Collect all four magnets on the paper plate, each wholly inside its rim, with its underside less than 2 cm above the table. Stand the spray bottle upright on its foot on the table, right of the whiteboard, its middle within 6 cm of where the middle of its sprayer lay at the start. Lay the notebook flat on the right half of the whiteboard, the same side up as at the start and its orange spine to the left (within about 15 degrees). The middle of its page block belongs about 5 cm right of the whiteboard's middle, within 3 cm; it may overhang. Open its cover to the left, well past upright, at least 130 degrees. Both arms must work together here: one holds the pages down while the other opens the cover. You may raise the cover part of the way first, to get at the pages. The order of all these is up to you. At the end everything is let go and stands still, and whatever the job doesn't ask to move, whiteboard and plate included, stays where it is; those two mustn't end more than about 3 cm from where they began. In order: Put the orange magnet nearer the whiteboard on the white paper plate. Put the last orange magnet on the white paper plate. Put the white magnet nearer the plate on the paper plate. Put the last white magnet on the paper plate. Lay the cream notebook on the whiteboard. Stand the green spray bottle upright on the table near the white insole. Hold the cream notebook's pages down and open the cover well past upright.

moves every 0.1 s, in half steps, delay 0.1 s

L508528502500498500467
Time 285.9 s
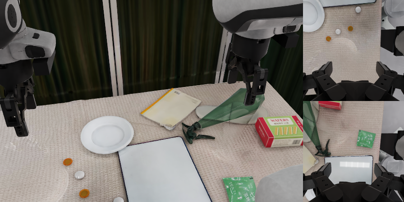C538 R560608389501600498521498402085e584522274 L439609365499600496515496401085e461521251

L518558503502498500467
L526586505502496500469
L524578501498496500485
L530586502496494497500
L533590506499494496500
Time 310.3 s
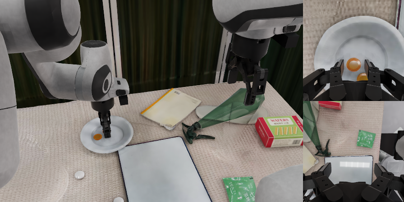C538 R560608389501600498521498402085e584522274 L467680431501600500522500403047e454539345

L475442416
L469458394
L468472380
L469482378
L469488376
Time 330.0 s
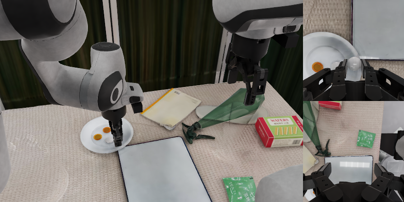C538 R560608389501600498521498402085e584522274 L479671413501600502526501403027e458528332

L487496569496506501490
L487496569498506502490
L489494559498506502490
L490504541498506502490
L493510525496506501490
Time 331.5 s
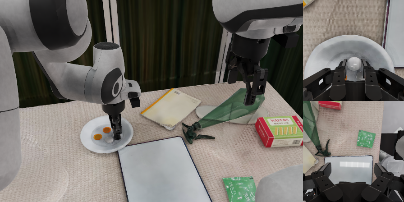C538 R560608389501600498521498402085e584522274 L476680427500600499525499403027e457538345

L499492506502506500513
L499492506502506500513
L501492506502506500507
L501490506
L501490504
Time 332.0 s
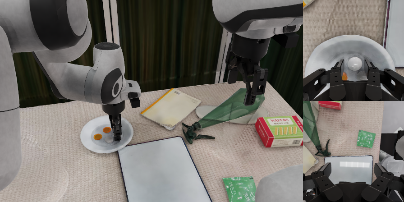C538 R560608389501600498521498402085e584522274 L476680428500600500524500403040e457539345

L500492502
L500492500
L500494498
L500494498
L500494498
L500494498
L500494498
L498496498
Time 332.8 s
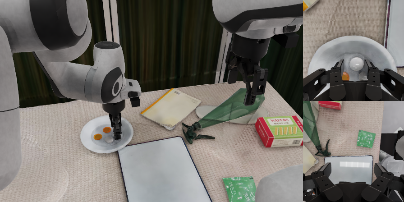C538 R560608389501600498521498402085e584522274 L476680429500600500523500403040e457539345

L498496498
L499496496
L499496496
L499498496
L499498494
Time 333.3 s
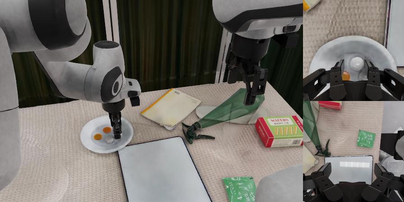C538 R560608389501600498521498402085e584522274 L476679429500600501523500403040e457538345

L499500494
L499500494
L499500494
L499500494
L499500494
L499500496
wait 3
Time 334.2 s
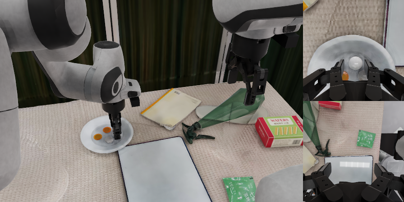C538 R560608389501600498521498402085e584522275 L476679428500600500523500403040e457538344

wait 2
R500514522500484500460 L500486500
R497530546500468498460 L500470500
R497544569500454498460 L500458500
R498556585498448498460 L502448500
R496562595496444497460 L502448500500498500500
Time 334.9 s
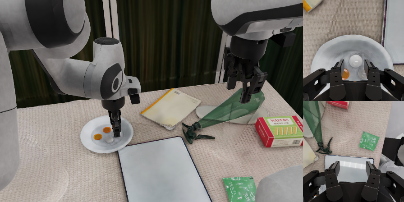C538 R560611392501600500535500406047e584520278 L476676428500600500523500403040e457536343

R497560601495444495460 L504452499
R496556605497444495473 L509466504498492500460
R494552607497444495488 L515478507498488500460
R496552607497444495500 L522492512498482500462
R496552607499444494500 L529500520498476502478
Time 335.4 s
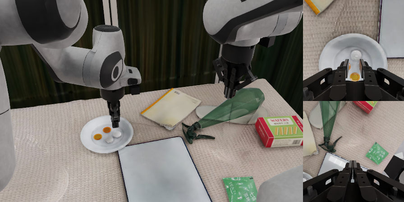C538 R559621405502600499565498424001e582515297 L476668429498600500524500403015e457533338

R498552607499444494500 L536502527498474502493
R496554605499444494499 L536504533498474502500
R496554605499444494499 L535508539497474504500
R498556607499444494499 L533512541497474504500
R498556607501442494499 L532518543497474504499
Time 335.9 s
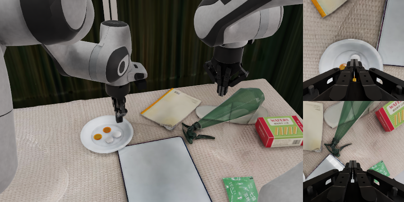C538 R558630420503600500587497450001e578514315 L480665430497600498535499406002e459533339

R500558608501442494499 L532520543497474504499
R498558607501444494499 L532520543497474504499
R498558607501444496499 L532520543497474504499
R496558607501444496499 L534518543497474504499
R496558607501444496499 L534516543497474504499
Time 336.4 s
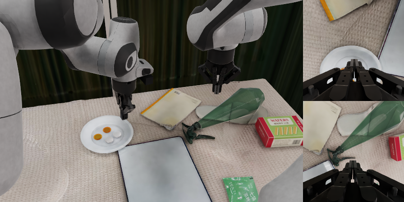C538 R558639434506600501599495484001e573516332 L483665434494600496547499412002e462536341

R494560607500446498499 L536516544497474504499
R495560609500446498499 L536516544497474504499
R495560609500446500499 L536518544497474504499
R495562609500446500499 L537518542498474502499
R493562609500446500499 L539518542498474502499
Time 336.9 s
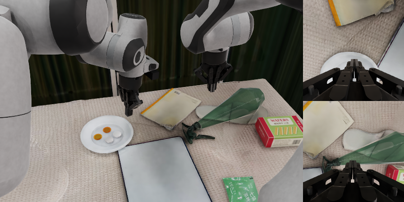C538 R558647448508600503598492520001e568523347 L487665437492599493558499418002e465539344

R491562608500446500499 L539518542498474502499
R491564608500446500499 L541518540498474502499
R491564608502446502499 L543518541496474501499
R494548586502462502499 L536518533498480500499
R495546580502464502499 L536518533498480500499
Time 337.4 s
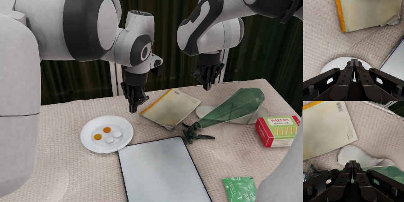C538 R557657462507600504585492551001e566531360 L490665441489599491567500426002e467543347

R493540576502466500499 L535518531498480498499
R494536574502466500499 L535518529496480497499
R497530560504474501499 L534518525498484498499
R497530557502478500499 L534518525498486498499
R500528551502480500499 L534518523498486498499
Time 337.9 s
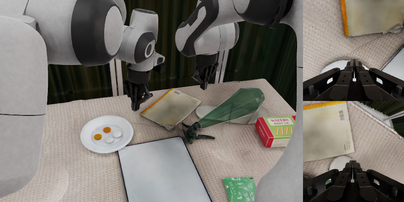C538 R556662470506600505575492565001e567538367 L492665444488599490572501430002e469546349

R500524551502480500499 L533516521498486498499
R501524547502480498499 L533516521499486496499
R502522545502482498499 L531516520499486496499
R502522543502484498499 L531516520499488496499
R500522541502484498499 L531516520499488496499
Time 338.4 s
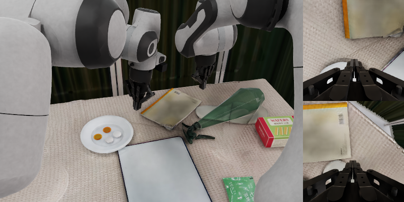C538 R556664475505600506568492573001e567541371 L493665445488599489574502433002e470547350

R503522539502484498499 L531516518499488496499
R503518535502488498499 L531518516499490496499
R502516531502492500499 L530518516499490496499
R503512527 L528518514499492496499
R503510525 L526516513499492496499
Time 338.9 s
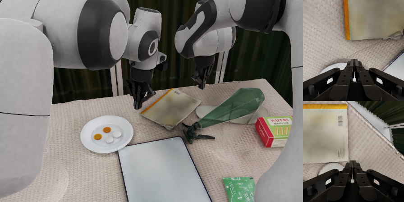C538 R556666478505600506564492576001e567544373 L494665446488599489576502435002e470548351

R502510523 L526516513499492496499
R502510523 L524514515499494496499
R502510521 L516510511
R501510515 L508504510
R500506508 L501500504
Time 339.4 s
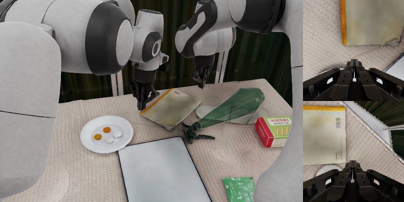C538 R556667479505600507563492577001e568545374 L497667447490599488577500437002e472551352

L498496502
L496494497
R498494498 L497494495
R501496496 L499496496
R501496496 L499496496
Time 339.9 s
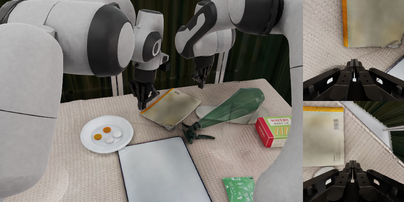C538 R556668481505600507562491578001e568546375 L497667448490599488578500437002e473552353

R501496494 L499496496
R501496494 L499496496
R501496494 L499496496
R501496494 L499496496
R501496494 L499496496
R501496494 L499498496
R501496494 L499500496
R501496494 L499500496
R501496494 L499502494
R501496494 L499502496
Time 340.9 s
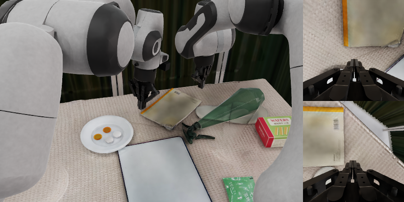C538 R556668481505600507562491578001e568546375 L497667448490599488578500437002e472552352

R501498494
R501498494
R501500494
R501500496
hold
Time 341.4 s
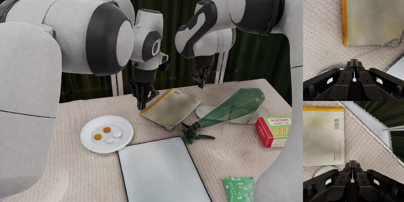C538 R556667481505600507562491578001e568546375 L497667447490599487578500437002e472551352

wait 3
R502520500 L499520504
R502538498 L499536504
R502540498 L499538504
R501548504500502500499 L499546506
R500552512 L500546510
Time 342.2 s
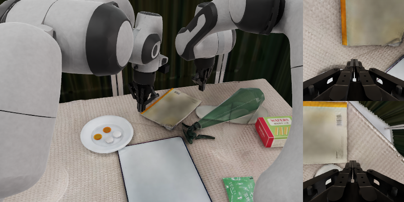C538 R556669478505600505562492578001e568546375 L497668447490599487578499437002e472551352

R501552516 L502544513
R500550520506504501499 L502540513
R500546520506504499499 L501536515
R500542520506504499499 L501532515
R498536520 L503526517
